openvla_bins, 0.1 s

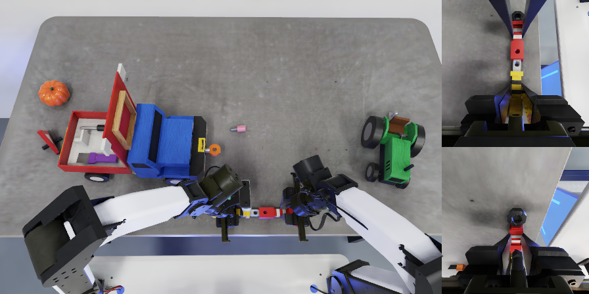R 162 173 818, -32 40 86, 0 91 -42, 18. L 41 173 823, 45 35 82, 3 92 -40, 20. Camera 835, 1 -41 -91

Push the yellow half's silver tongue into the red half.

128 128 128 128 128 128 0 128 128 128 128 128 128 0
